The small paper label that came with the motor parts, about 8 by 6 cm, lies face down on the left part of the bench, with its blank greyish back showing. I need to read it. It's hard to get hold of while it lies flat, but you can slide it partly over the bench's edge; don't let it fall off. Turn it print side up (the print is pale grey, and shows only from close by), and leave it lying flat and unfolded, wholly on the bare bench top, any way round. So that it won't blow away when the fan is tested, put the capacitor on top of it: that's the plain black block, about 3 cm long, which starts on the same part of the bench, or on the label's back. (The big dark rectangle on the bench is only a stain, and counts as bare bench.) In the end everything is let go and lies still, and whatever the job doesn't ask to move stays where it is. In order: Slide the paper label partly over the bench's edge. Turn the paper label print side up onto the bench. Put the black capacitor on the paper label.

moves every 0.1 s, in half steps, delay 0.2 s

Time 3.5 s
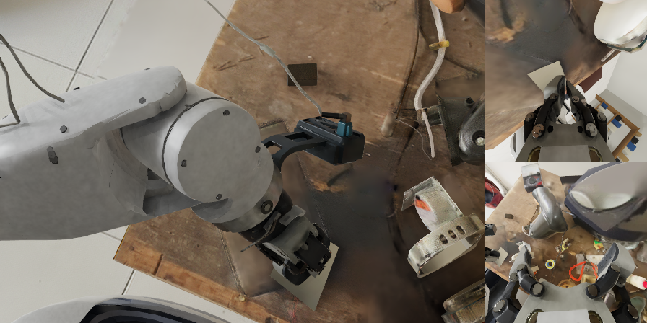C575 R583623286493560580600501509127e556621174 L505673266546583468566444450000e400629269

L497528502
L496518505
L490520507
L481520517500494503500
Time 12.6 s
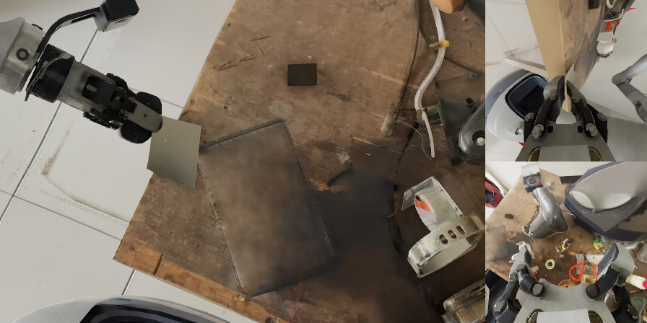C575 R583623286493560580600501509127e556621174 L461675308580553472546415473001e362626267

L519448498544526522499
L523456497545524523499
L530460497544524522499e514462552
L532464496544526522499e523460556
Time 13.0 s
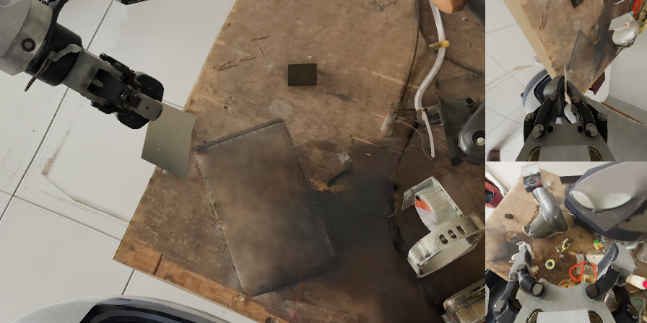C575 R583623286493560580600501509127e556621174 L463666308565574480553438443001e360620273

L533468500545526523499
L535468496544526524499
L538474494544526524499
L538480494544526524499e553452553
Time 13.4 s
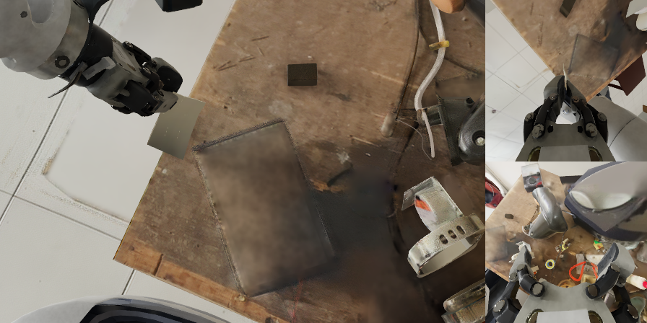C575 R583623286493560580600501509127e556621174 L468660309548588497550470419001e365613283

L538490494543526523499e557446552
L536496498545526526499
L536502495543524527499
L538504494542524526499
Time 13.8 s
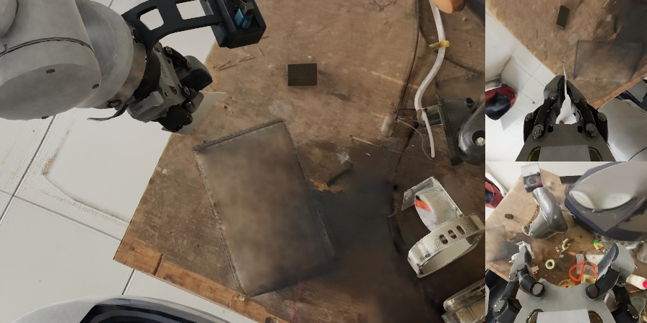C575 R583623286493560580600501509127e556621174 L474657309533593519538505408001e376605292

L535504496541524524499e577442529
L532504496538522524499e578434526
L521500504531518517499
L514502502520512513499
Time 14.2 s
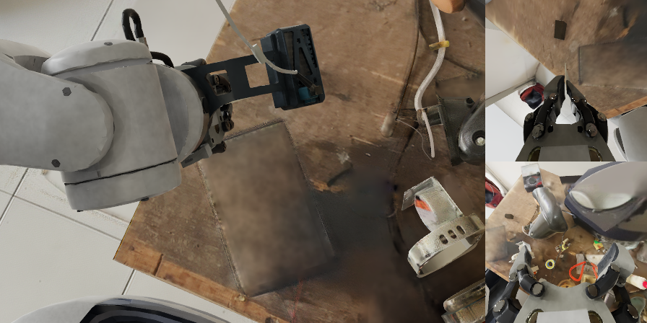C575 R583623286493560580600501509127e556621174 L481658308521588542520538410001e390598297

L505500504509504506499e525474506
L506498501e512476506
L502496506
hold
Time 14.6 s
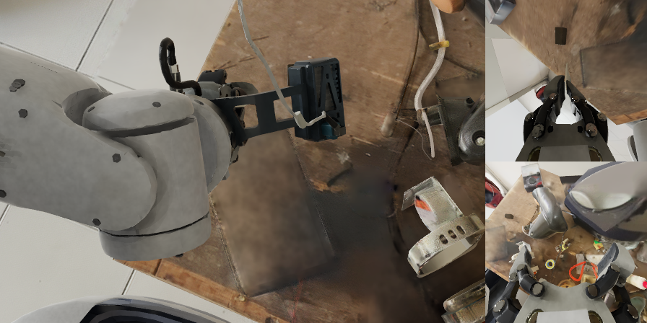C575 R583623286493560580600501509127e556621174 L483658308518584550511549414001e398592299

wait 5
L502504493
L503510488
L503522478e521484501
L501532469e527480502
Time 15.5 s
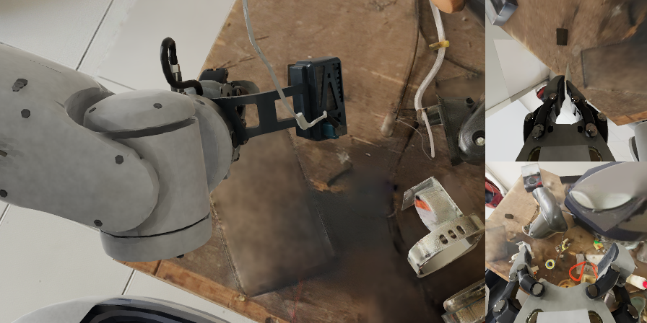C575 R583623286493560580600501509127e556621174 L484658308519584551511550414001e399591299

L503530470
L503534468
L503536465
L502536463e532494493
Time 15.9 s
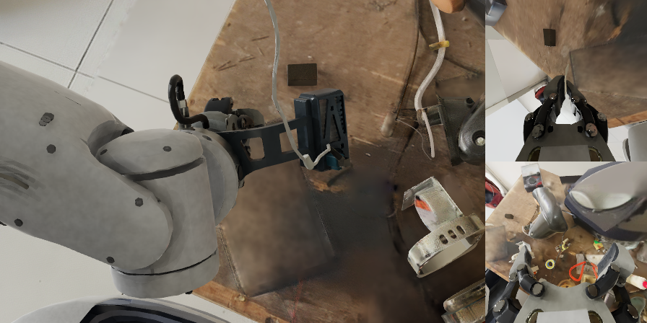C575 R583623286493560580600501509127e556621174 L485664302519584551511550414001e403589299

L502526473e530484497
L503514488
L501508489501500502519
L501504484500500500519
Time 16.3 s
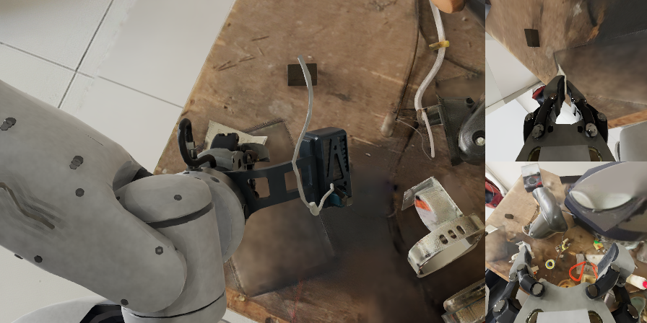C575 R583623286493560580600501509127e556621174 L485670296519584551511549414001e408589297

L501502484500500500534e517484499
L499502483500500500523e519480498
L504496492503502500513
L500498497
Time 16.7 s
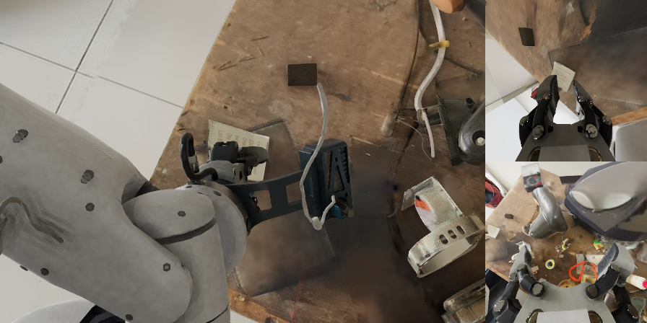C575 R583623286493560580600501509127e556621174 L486671294518584551512549414031e411588297

L499500498
hold
hold
L500494503497500500500
